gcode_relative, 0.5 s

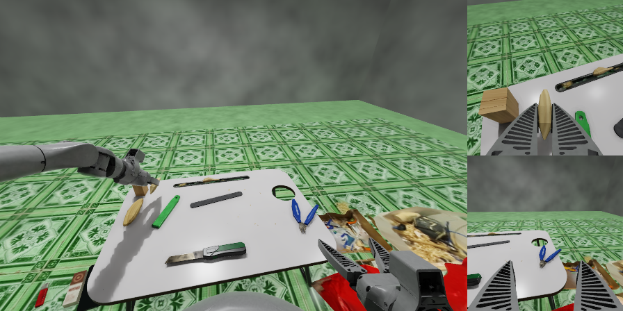R 341 -262 196, 94 -1 -34, 0 -100 3, 119. L 727 390 93, 65 -11 -75, -17 -98 -1, 25. Base. Camera 37 27 634, 87 0 -50, -1 -100 0

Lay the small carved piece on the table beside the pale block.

T1 G91 G1 X0.0 Y0.0 Z0.0 A0.0 B0.0 C0.0 S119.1
T2 G91 G1 X33.5 Y0.8 Z-30.4 A0.0 B-0.7 C9.6 S20.0
